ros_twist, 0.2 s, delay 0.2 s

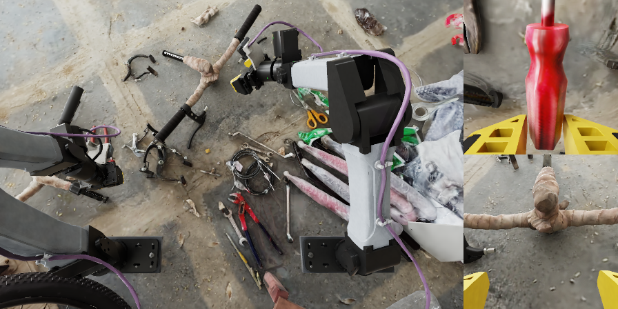R 526 -31 149, 36 72 -60, 85 -52 -11, 78. L 190 359 91, -6 -2 -100, 21 -98 0, 22. Camera 84 0 799, 26 0 -97, 0 -100 0

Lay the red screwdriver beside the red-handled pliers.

right_twist: {linear: {x: 0.000, y: 0.000, z: 0.000}, angular: {x: 0.00, y: 0.00, z: 0.00}}
right_gripper: {position: 0.079}
left_twist: {linear: {x: 0.000, y: -0.001, z: -0.075}, angular: {x: 0.03, y: -0.01, z: 0.00}}
left_gripper: {position: 0.000}
